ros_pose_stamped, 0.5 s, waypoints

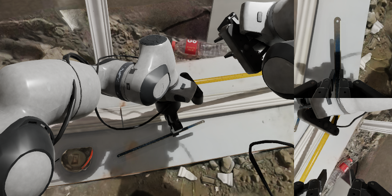R 520 -281 315, 43 27 -86, 73 45 51, 47. L 402 -136 62, -37 -14 -92, -91 -14 38, 12. Camera 72 19 963, 46 -9 -88, -19 -98 0
right_pose: {position: {x: 0.5200, y: -0.2813, z: 0.3154}, orientation: {x: 0.471, y: 0.842, z: 0.232, w: 0.126}}
right_gripper: {position: 0.0470}
left_pose: {position: {x: 0.4021, y: -0.1363, z: 0.0616}, orientation: {x: 0.748, y: -0.633, z: -0.095, w: 0.177}}
left_gripper: {position: 0.0117}

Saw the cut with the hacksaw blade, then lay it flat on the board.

right_pose: {position: {x: 0.5063, y: -0.2174, z: 0.2834}, orientation: {x: 0.478, y: 0.840, z: 0.224, w: 0.128}}
left_pose: {position: {x: 0.4128, y: -0.0636, z: 0.0890}, orientation: {x: 0.754, y: -0.586, z: -0.146, w: 0.259}}
left_gripper: {position: 0.0001}
